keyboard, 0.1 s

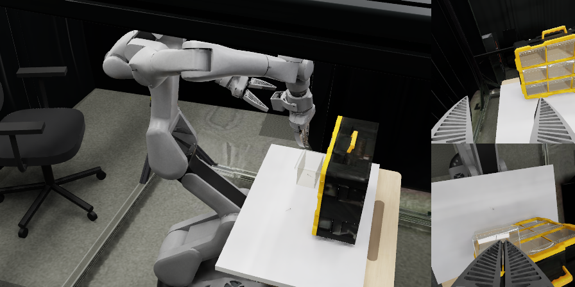R 303 980 1436, 19 96 21, 51 -28 82, 4. L 226 1031 1840, 91 37 -21, -31 26 -91, 119. Base. Camera 1340, 0 56 83, 100 0 0

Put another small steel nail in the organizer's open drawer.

R> d7 f9 s7 q3 x4
